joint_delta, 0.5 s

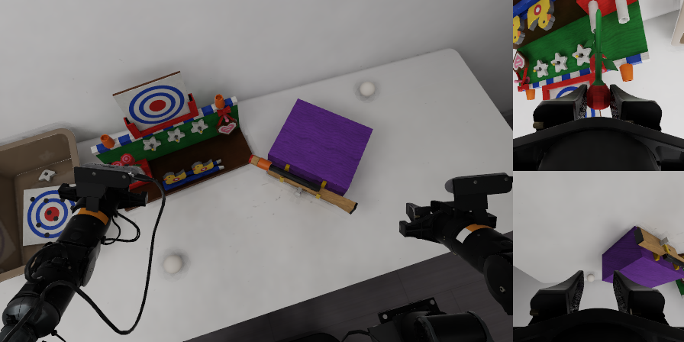R joints -12 42 -30 0 45 0, 200 -341 199, 58 -14 -80, 21 98 -2, 38. L joints -11 96 -49 17 -12 -8, 445 177 185, 83 -24 -50, 35 93 14, 25. Camera 130 -7 767, 37 -11 -92, -30 -96 0

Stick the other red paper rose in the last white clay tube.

R500500500500500500501 L590586518521203453494
